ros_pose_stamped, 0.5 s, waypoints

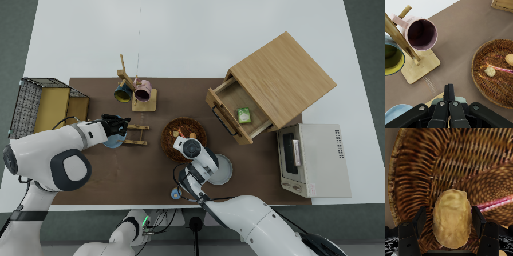R 466 19 28, -2 2 -100, 95 32 -1, 65. L 601 304 277, 45 -35 -82, -61 -79 0, 0. Camera 465 13 868, 16 -1 -99, -1 -100 1
right_pose: {position: {x: 0.4656, y: 0.0193, z: 0.0283}, orientation: {x: -0.583, y: -0.812, z: -0.003, w: 0.014}}
right_gripper: {position: 0.0652}
left_pose: {position: {x: 0.6009, y: 0.3041, z: 0.2768}, orientation: {x: 0.904, y: -0.306, z: 0.284, w: 0.097}}
left_gripper: {position: 0.0004}

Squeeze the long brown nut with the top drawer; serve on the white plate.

right_pose: {position: {x: 0.4730, y: 0.0210, z: 0.0257}, orientation: {x: -0.580, y: -0.814, z: 0.001, w: 0.002}}
right_gripper: {position: 0.0656}
left_pose: {position: {x: 0.6013, y: 0.3046, z: 0.2772}, orientation: {x: 0.903, y: -0.306, z: 0.286, w: 0.095}}
left_gripper: {position: 0.0000}
